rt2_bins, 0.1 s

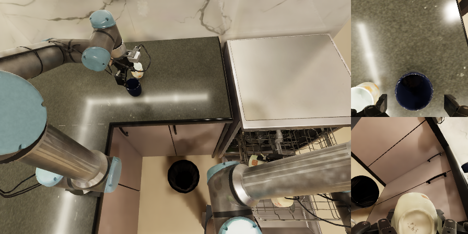R 311 -400 782, 7 88 -46, 52 36 77, 63. L 465 279 976, 0 0 -100, -100 -8 0, 88. Camera 33 -155 1662, 40 21 -89, 33 -94 -7

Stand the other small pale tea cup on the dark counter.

0 130 138 143 142 130 120 191 128 128 128 128 128 128 0
